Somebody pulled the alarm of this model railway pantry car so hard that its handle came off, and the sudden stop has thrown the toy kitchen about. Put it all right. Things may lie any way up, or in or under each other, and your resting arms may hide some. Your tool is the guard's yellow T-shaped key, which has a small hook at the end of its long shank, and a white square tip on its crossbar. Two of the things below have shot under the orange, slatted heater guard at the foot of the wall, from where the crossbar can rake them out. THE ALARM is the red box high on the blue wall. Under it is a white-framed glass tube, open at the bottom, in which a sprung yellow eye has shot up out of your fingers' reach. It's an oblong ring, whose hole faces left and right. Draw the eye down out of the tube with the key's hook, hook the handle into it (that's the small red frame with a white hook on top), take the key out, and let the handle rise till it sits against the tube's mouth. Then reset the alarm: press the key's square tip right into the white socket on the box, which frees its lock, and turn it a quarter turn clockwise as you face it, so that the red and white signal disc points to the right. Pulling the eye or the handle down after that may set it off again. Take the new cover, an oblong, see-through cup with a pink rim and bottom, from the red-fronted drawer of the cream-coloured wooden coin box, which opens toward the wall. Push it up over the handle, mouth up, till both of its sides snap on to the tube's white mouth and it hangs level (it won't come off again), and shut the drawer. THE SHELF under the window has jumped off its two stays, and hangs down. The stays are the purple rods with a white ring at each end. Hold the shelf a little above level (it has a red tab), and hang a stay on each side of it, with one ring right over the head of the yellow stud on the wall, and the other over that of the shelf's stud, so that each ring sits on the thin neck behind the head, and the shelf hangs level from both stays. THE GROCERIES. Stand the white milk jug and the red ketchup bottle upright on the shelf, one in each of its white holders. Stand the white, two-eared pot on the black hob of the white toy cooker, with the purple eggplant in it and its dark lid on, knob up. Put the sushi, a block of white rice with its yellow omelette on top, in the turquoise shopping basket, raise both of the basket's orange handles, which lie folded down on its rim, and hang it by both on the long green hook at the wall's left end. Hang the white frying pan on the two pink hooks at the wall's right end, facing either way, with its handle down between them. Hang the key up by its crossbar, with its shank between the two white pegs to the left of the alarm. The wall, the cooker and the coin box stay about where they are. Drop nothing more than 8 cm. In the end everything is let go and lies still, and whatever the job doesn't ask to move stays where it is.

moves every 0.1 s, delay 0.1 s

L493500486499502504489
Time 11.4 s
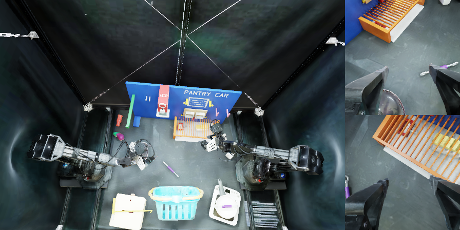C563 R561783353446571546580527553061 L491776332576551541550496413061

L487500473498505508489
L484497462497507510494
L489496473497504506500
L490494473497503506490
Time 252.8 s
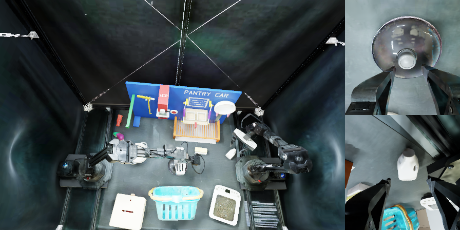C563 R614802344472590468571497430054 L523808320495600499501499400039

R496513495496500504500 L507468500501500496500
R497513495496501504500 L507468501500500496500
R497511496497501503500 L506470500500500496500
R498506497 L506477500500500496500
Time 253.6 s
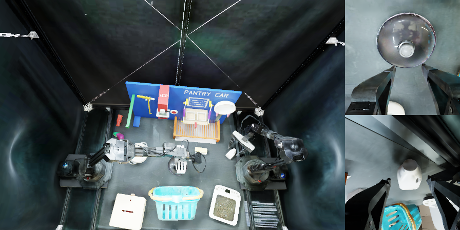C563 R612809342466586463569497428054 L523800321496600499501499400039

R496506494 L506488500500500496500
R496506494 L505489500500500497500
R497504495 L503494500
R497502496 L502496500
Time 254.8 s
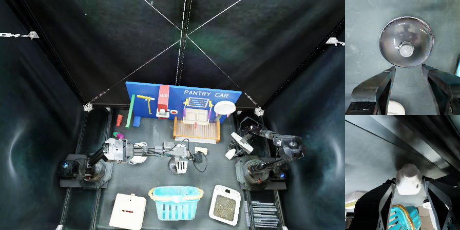C563 R611811341466586463570497429038 L525796321499600499501499400039

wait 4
R496477501 L482488490500503500500
R492455502502500499490 L464475480500506500500
R478446507506498497490 L451469473500508501508
R465447512509497495490 L447470468500510501509
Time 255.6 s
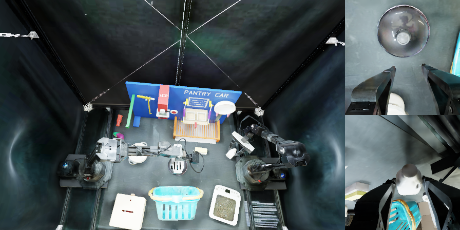C563 R609803340467587463569496428038 L518790318500600499498499400041

R463456514511496494490 L450478475500509502510
R466463515511496495490 L454484483500507502506
R470468516511497495490 L458489487501506503500
R479477514508498496490 L470495490501505503500
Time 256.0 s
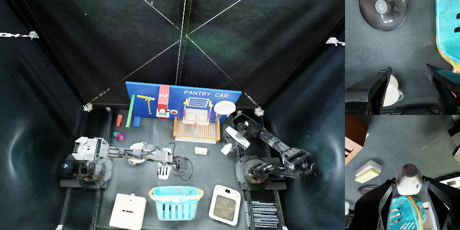C563 R597788343476593472572498431038 L501778310502600499488499401052

R478476515510497496490 L468498494500506503505
R476474517511498495490 L462499498500506504505
R471470518513497494490 L457497500500507503500
R478477514510497495490 L468501499500505503500
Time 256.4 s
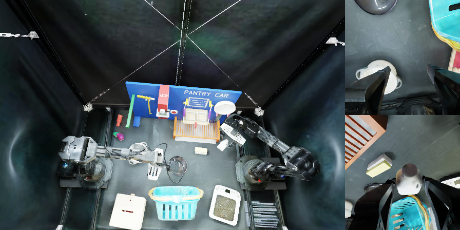C563 R589781347484597482574500433038 L490774309502600499480499402056

R480479515510497495490 L468506504500505503500
R479478517511498494490 L464509509501506504500
R475474518513497493490 L460509514501506504500
R480479514510498495490 L470510512500504504500
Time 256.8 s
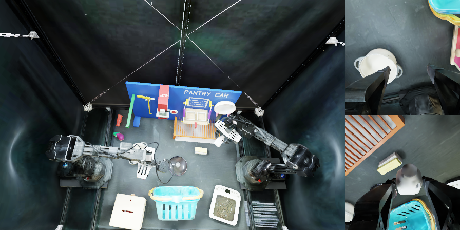C563 R582774350492599493576502435038 L478772311502600499473500404056

R482480515510498495490 L472513516500503504500
R481479518511498495490 L469516520500504504500
R477476518512497494490 L465518525500505504500
R482481514510498496490 L474516519500503504500
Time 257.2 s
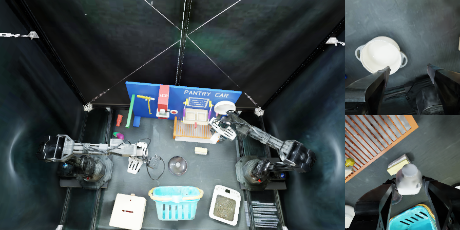C563 R576769354500600504579503438038 L469774318503600499467500406056

R483481515510498495490 L476518520500502504500
R482480517511498494490 L474520523500503505500
R480477518513498494490 L470522528500503505500
R484482514510498496490 L477519521500502505500
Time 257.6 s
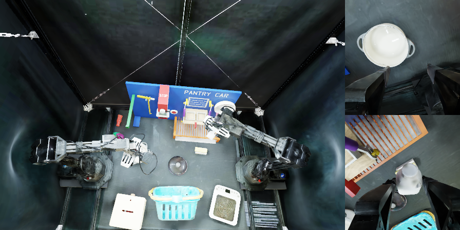C563 R572765357507599514581503441038 L462776325503600500463501407056

R485482514511498496490 L478520521499502504500
R485481516512499495490 L476522524499504504500
R482479517513498494490 L472524529499503504500
R486482514510498496490 L478521521498501505500
